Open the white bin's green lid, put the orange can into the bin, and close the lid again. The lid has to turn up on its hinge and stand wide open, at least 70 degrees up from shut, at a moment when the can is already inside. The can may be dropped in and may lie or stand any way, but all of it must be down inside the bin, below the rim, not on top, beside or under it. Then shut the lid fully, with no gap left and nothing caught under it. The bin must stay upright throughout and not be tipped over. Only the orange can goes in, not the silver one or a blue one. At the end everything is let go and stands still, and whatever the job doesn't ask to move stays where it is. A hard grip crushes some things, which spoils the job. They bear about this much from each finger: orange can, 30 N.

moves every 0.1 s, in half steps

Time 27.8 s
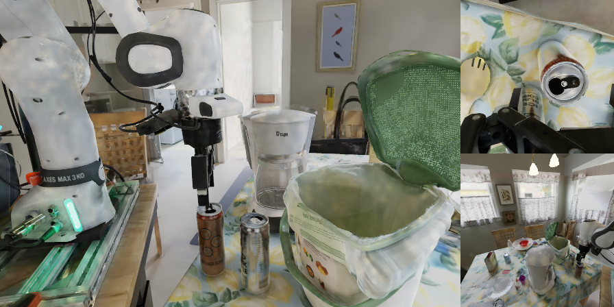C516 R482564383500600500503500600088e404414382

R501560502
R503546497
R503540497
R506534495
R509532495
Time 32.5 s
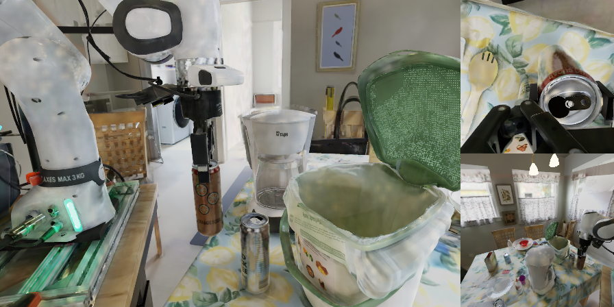C516 R483549382501600500504500600058e386417379

R497472508
R494494508
R495504507
R497504505
R501504504
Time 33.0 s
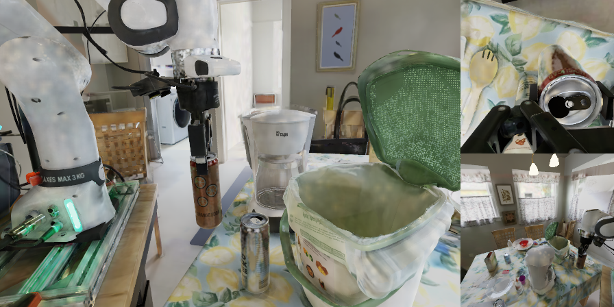C516 R482546383501600500503500600058e381419378

R503502503
R503502503
R503500503
R504498502
R506498500
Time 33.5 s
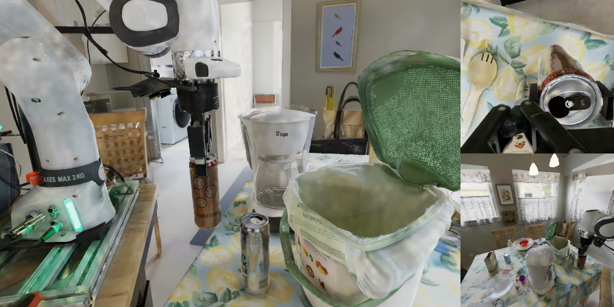C516 R482547383500600500504500600058e382419378

R506498500
R504498499
hold
hold
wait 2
R501454502504512502500
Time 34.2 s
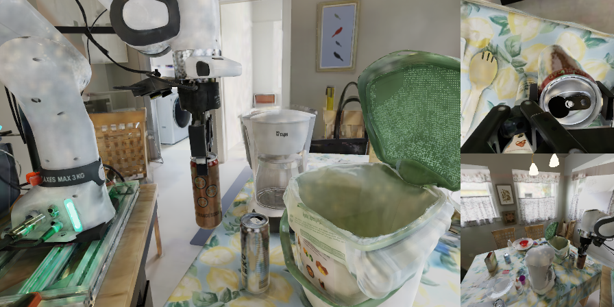C516 R483546383500600500505500600058e381419379

R500410503507524505500
R503370500511534507500
R504346502512538505500
R515356493514542504500
R524374485512542505500
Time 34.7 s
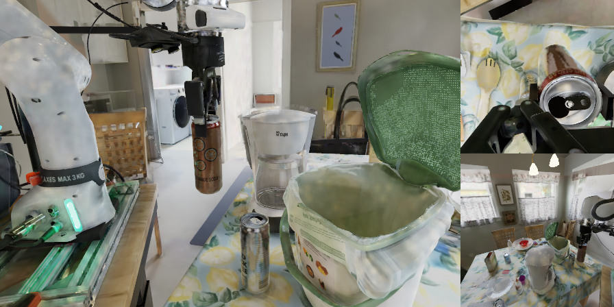C516 R485525383496600508524493597058e375422378

R542410472512544508500
R560438462512546511500
R554466462509538511500
R565488453509536513500
R571500448509536513500
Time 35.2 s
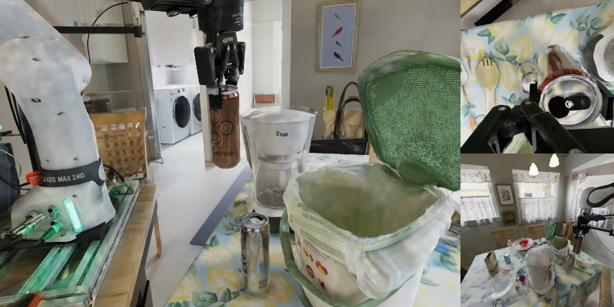C516 R495514379497599517546487588058e381419379

R578504447509536513500
R585504443509536513500
R594506444508536512500
R595506442508536512500
R597506441508536512500
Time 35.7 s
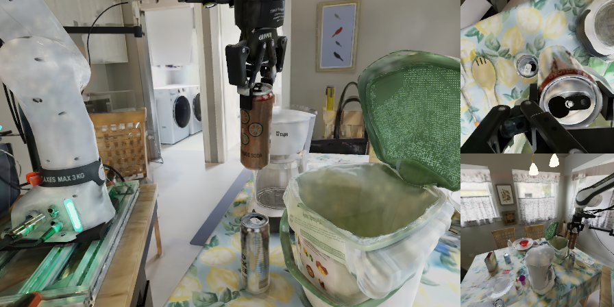C516 R510514371496597525563483576058e401414381

R596506440508538512500
R593504439508536512500
R590504439507538515500
R590506439507538515500
R584506441507536515500
